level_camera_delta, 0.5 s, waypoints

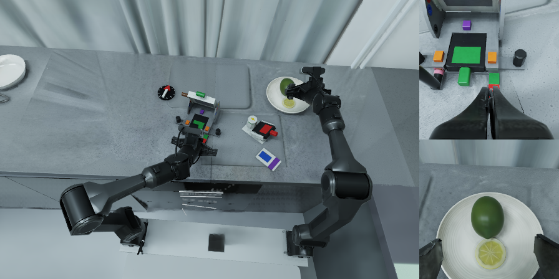R 348 721 605, -1 61 79, 100 -1 2, 80. L -30 774 412, 22 65 73, 96 0 -29, 0. Camera 873, 1 88 47, 100 -1 0

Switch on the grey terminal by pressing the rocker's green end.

R500500500500500500501 L502498501501501500540
